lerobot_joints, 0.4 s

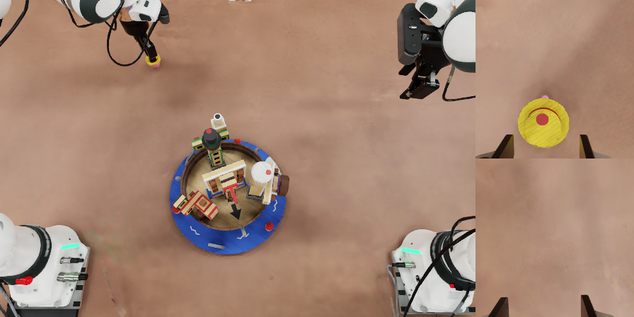R joints 3 -24 14 -144 7 120 -69, 390 -396 272, 0 0 -100, 99 -15 0, 65. L joints 9 42 -33 -96 29 129 18, 638 315 76, -2 0 -100, -81 -58 1, 59. Camera 0 1 849, 32 1 -95, 1 -100 0
{"right_j1.pos": 2.9, "right_j2.pos": -23.8, "right_j3.pos": 14.3, "right_j4.pos": -143.9, "right_j5.pos": 7.0, "right_j6.pos": 120.2, "right_j7.pos": -68.9, "right_grip.pos": 74, "left_j1.pos": 8.8, "left_j2.pos": 42.2, "left_j3.pos": -32.9, "left_j4.pos": -96.0, "left_j5.pos": 29.1, "left_j6.pos": 128.7, "left_j7.pos": 18.4, "left_grip.pos": 67}

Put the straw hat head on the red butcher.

{"right_j1.pos": 2.9, "right_j2.pos": -23.8, "right_j3.pos": 14.3, "right_j4.pos": -143.9, "right_j5.pos": 7.0, "right_j6.pos": 120.2, "right_j7.pos": -68.9, "right_grip.pos": 74, "left_j1.pos": 7.8, "left_j2.pos": 44.7, "left_j3.pos": -31.8, "left_j4.pos": -94.8, "left_j5.pos": 30.4, "left_j6.pos": 130.6, "left_j7.pos": 17.4, "left_grip.pos": 67}
